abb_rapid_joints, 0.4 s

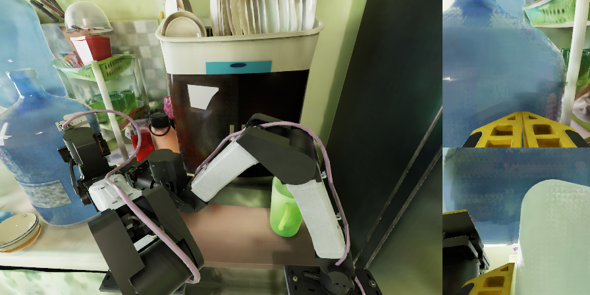R joints 75 116 66 49 7 90, 170 322 214, 38 92 -2, 0 -2 -100, 9. L joints 47 39 19 28 3 -2, 215 444 306, 72 68 14, 68 -73 2, 0. Camera -259 1 559, 85 8 -52, 7 -100 -3
T_ROB_R: MoveAbsJ [75.2,116.3,65.9,49.2,7.3,89.6], vmax, fine, tool0;
T_ROB_R: g_MoveTo 8.5;
T_ROB_L: MoveAbsJ [46.7,38.6,19.3,27.8,3.5,-1.7], vmax, fine, tool0;
T_ROB_L: g_MoveTo 0.0;

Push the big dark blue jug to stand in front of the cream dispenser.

T_ROB_R: MoveAbsJ [73.2,119.3,70.7,49.5,8.7,89.8], vmax, fine, tool0;
T_ROB_R: g_MoveTo 0.0;
T_ROB_L: MoveAbsJ [46.6,41.0,21.4,30.5,3.1,-0.8], vmax, fine, tool0;
